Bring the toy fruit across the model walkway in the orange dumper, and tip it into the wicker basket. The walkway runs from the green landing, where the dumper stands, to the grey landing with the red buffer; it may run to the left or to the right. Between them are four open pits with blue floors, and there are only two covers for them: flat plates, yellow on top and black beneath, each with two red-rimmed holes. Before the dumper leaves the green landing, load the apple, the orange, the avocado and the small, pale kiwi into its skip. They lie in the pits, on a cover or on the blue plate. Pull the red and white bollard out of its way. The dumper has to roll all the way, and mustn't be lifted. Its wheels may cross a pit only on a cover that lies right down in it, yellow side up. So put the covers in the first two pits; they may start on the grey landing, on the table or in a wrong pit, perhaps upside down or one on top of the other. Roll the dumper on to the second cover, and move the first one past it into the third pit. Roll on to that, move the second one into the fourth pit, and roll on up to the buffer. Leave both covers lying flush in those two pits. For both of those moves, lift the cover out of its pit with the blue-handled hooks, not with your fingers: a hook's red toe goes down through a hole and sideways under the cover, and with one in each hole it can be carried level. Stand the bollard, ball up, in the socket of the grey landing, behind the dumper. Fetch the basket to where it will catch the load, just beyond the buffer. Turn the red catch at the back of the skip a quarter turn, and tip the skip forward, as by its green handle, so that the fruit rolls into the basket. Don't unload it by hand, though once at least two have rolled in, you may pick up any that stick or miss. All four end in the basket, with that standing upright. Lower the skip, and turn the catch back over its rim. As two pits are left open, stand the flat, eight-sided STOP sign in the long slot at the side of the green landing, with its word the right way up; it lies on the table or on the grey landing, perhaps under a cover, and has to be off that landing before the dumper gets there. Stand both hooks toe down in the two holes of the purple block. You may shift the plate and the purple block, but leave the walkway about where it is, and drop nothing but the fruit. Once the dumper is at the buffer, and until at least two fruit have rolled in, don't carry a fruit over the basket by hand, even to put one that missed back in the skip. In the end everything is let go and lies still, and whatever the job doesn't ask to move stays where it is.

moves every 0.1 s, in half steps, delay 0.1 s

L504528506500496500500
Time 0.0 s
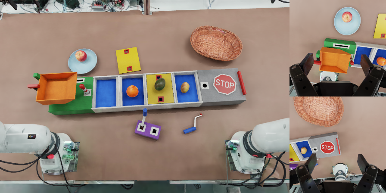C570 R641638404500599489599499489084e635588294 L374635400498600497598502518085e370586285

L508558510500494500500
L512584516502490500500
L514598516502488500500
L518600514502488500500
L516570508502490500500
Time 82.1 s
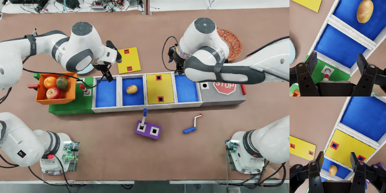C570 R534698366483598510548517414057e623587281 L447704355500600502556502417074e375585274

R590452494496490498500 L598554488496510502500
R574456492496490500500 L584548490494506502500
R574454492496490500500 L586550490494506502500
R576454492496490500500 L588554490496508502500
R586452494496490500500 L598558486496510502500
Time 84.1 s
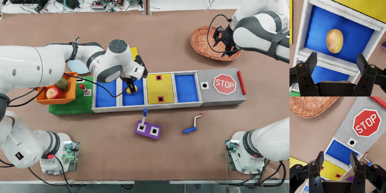C570 R588679376492600503557507418057e639586265 L474719347502600501540500408074e392590288

R582444506498486496500 L514518506498496506500
R564452503498488498500 L512516504498498506500
R568450504498488498500 L508514502
R572450504498486498500 L506510502
R582446506498486496500 L506508502
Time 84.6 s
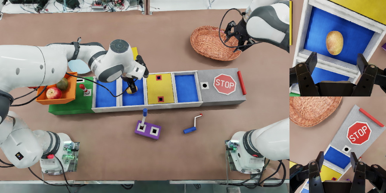C570 R601674379496600502559504419057e641586264 L475720348502600500541499409074e393590289

R562452503500486498500e496502480 L506508502
R564450503500488498500e496502482 L506508502
R564450501498486498500 L504510502
R562450501498486498500 L504510502
R558452501498488498500 L504510502
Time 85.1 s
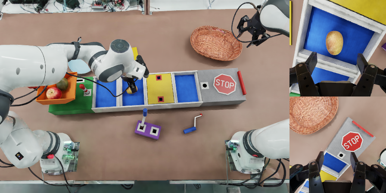C570 R615669382498600500561502421057e641586264 L476720348502600500541499409074e393591289

R540460499500488498500 L504508504
R532466499500488498500 L502506504
R526470497498488500500 L502506504
R524470497498488500500 L502506504
R524470497498490500500 L502506502
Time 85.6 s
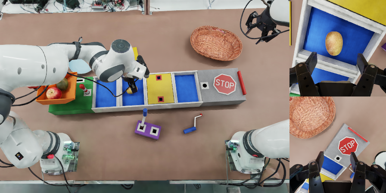C570 R622666383499600500562501422057e641586264 L476721348502600500541499409074e393591289

R522472498498490500500 L502506502
R520472498498490500500 L502506502
R518474498498490500500 L500506504
R518474500498490500500 L500506504
R514476498498490500500 L502506504
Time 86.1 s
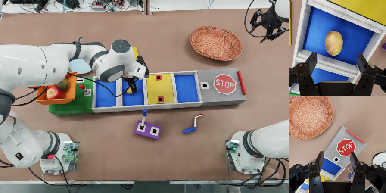C570 R625664384500600500562500422057e642586264 L476721348501600500541499409074e394591289

R508480498498490500500 L502504504
R504482498498490500500 L500504504
R502482498498490500500 L500504504
R500484498498490500500 L500504504
R500484498498490500500 L500504504
R500484496498490502500 L500504504
R500484496498490502500 L500504504
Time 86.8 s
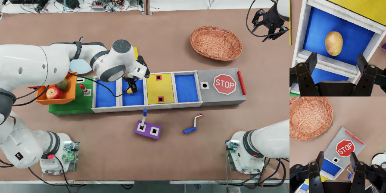C570 R626663384500600500563500422057e642586264 L476721348500600500541500409074e394591290

R500484496498490502500
R500484496498490502500
R500484496498490502500
R498484498498492502500
R496488500
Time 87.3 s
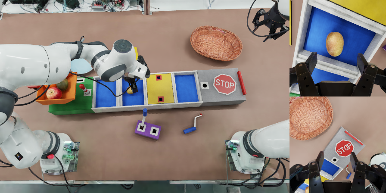C570 R627662384501600500565499424057e642586264 L476722348500600500541500409074e395591290

R492492500
R490498500
R490500500
R490500500
R490500500
R490500500
R490500500
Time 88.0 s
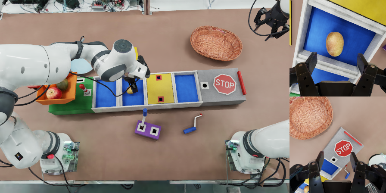C570 R628661384501600500566499425057e641586264 L476722348500600500541500409074e395591290

R490500500
R494500500
hold
hold
hold
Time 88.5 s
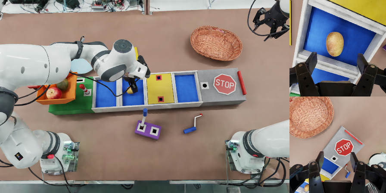C570 R626661383500600499566500425057e641586264 L476722348500600500541500409074e395591290

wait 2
L498508502500490500500
L496516504500482500500
L492532508500470500500
L490548512500464500500
L492566512502466498500
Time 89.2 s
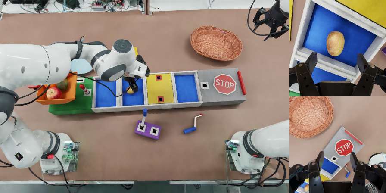C570 R627661383500600499566499425057e641586264 L475723349499600499553500415074e395592291

L496576512502472498500
L500562506502484498500
L502560504502490498500
L504552504
L504550502
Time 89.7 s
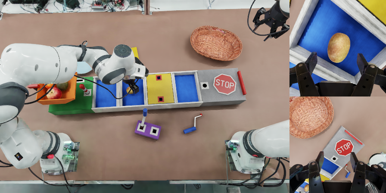C570 R627661384500600499566499425057e641586264 L474733350499600500562500422074e399594294

L504540502
L502536502
L502532502
L502532504
L502532502
